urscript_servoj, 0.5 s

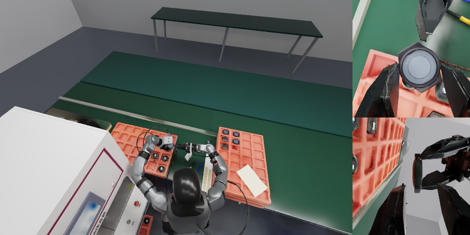R joints -70 -38 45 38 -52 -55 -19, 355 29 187, 22 97 -10, -22 15 96, 33. L joints -99 60 -75 22 -41 18 -67, 364 77 191, 16 -63 -76, -98 2 -22, 44. Camera -128 67 1104, 63 -4 -78, -6 -100 0
servoj([-1.2181, -0.6629, 0.7838, 0.6606, -0.9160, -0.9555, -0.3339]) # right
rq_move(149) # right
servoj([-1.7351, 1.0470, -1.3023, 0.3812, -0.7142, 0.3140, -1.1737]) # left
rq_move(116) # left

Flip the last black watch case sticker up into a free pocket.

servoj([-1.2297, -0.6162, 0.7914, 0.6910, -0.9319, -0.9228, -0.3381]) # right
rq_move(146) # right
servoj([-1.7351, 1.0460, -1.3030, 0.3812, -0.7142, 0.3144, -1.1751]) # left
rq_move(148) # left
